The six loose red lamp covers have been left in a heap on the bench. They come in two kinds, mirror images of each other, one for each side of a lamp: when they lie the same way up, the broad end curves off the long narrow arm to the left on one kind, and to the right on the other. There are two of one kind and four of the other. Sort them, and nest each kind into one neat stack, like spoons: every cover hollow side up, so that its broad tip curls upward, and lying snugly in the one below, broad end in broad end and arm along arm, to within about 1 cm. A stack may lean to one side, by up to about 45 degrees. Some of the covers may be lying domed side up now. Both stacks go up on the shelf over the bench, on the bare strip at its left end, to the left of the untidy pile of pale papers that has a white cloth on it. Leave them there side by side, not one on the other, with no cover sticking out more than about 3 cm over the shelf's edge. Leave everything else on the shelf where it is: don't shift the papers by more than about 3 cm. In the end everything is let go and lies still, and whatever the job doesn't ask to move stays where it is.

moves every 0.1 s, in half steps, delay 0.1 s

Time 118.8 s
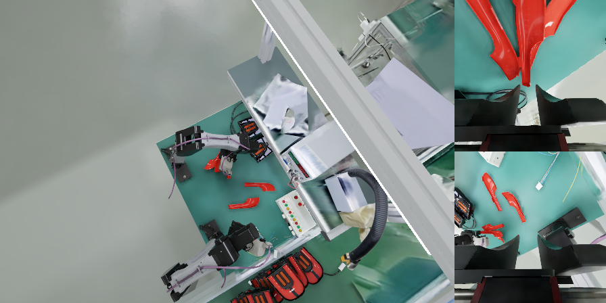C577 R511764224533593513474522406041 L497803325471595509407469521036

L497522499
L497514497
L497508499
L497508499
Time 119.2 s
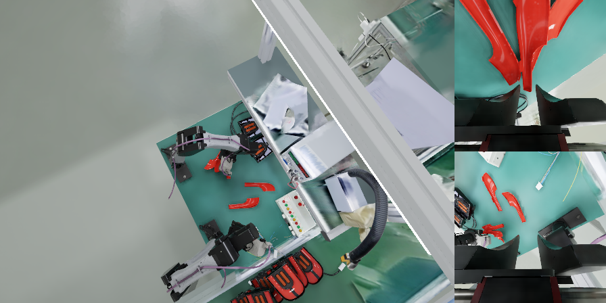C577 R511764224533593513474522406041 L497806325470595509407469521036

L497508499
L497508499
L497506499
L497504499
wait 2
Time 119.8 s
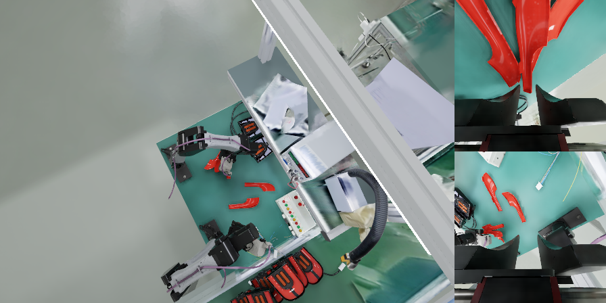C577 R511764224533593513474522406041 L497806325469595509408468521036

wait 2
L499500498498500501465
L499500498500500500465
L500500500500500500480
L500500500500500500481
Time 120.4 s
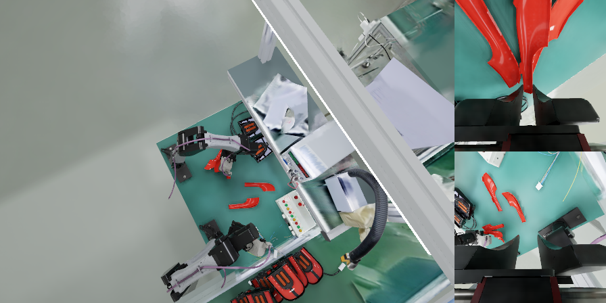C577 R511764224534593513474522406041 L497807325469595509408467521020

L502498499500500500481
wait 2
L503474501
L504448500502496499490
L517412489508484488490
L535386479515470474490
L551400457524446453490
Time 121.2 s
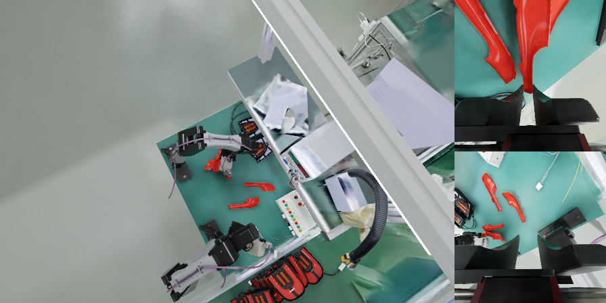C577 R511764224534593513474522406041 L496800324465593509409464519020

L562424441529424440490
L557452435529406434490
L553464435524396434490
L545464442522390432490
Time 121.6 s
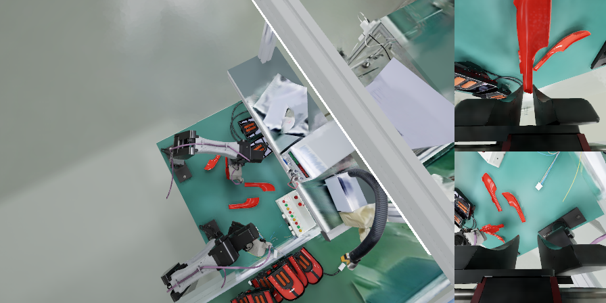C577 R511764224534593513474522406041 L506793314488598514401490486020

L539466449520388433490
L542470450515386433490
L545474451513386432490
L550478449507390434490
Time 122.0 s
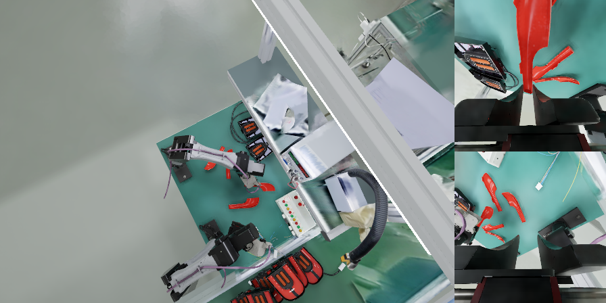C577 R511764224534593513474522406041 L515792303511597522422522442020

L558482447503396436490
L564492445501406441490
L567498442500416444490
L557504446500434452490
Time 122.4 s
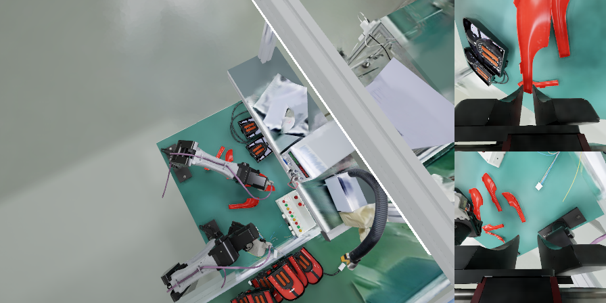C577 R511764224534593513474522406041 L523793293525591532463540416020

L551508451498446460490
L538498471500464470490
L530488488501476476490
L523478499503484481490
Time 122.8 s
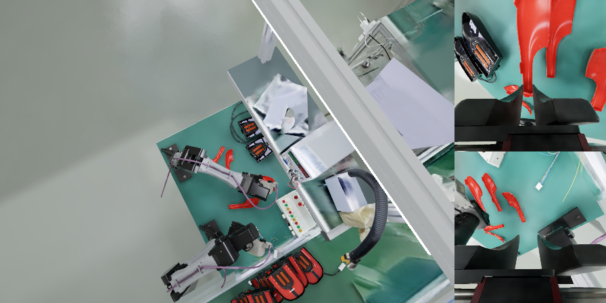C577 R511764224534593513474522406041 L528797286529588538488542410020

L522476502502490484490
L522476500503492486490
L520476500503494486490
L518480501502496488490
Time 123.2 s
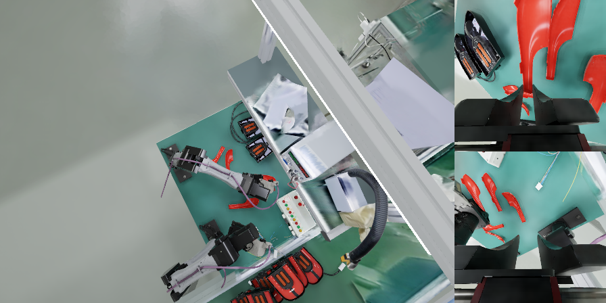C577 R511764224534593513474522406041 L529796286530587539493543410020

L509488501501498493490
L506490500
L504492498
L502494499
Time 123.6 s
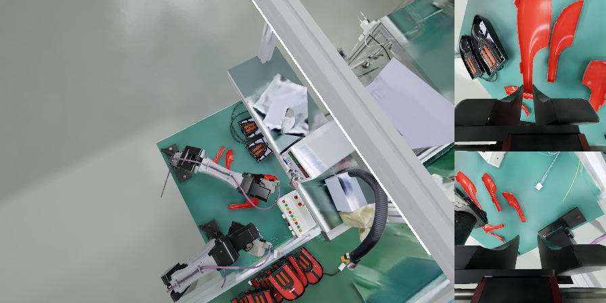C577 R511764224534593513474522406041 L531795286533585541496544410020

L500496500
L500496500
hold
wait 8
L496514480501500502490
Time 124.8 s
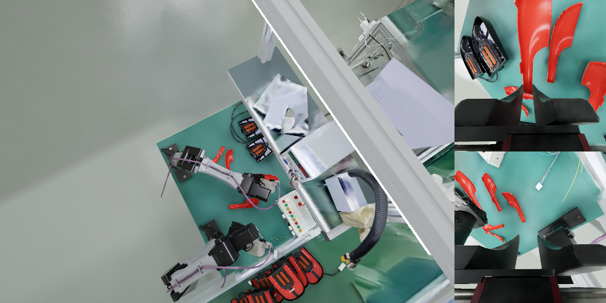C577 R511764224534593513474522406041 L531795286533585540496544410020

L495532461502498504490
L494548450
L494562450503496507490
L494572466504494509490
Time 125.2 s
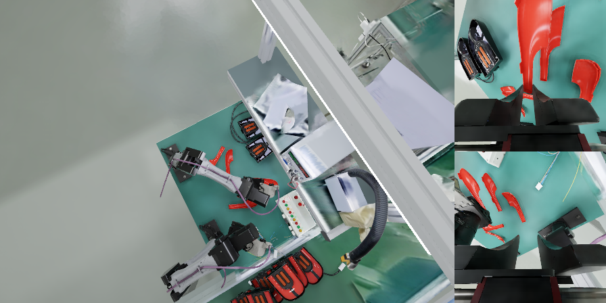C577 R511764224534593513474522406041 L531796280535585539495543410020

L496570476506492508490
L498562486504494505490
L501556491503494503490
L497546499504494505490
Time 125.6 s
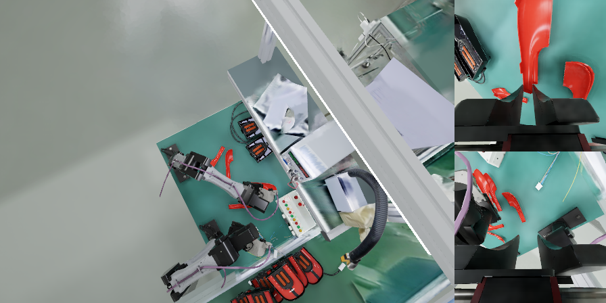C577 R511764224534593513474522406041 L531802275534586539495543410020

L490544506508496508490
L488542507508496510490
L488540507508496510490
L488540507508496510490
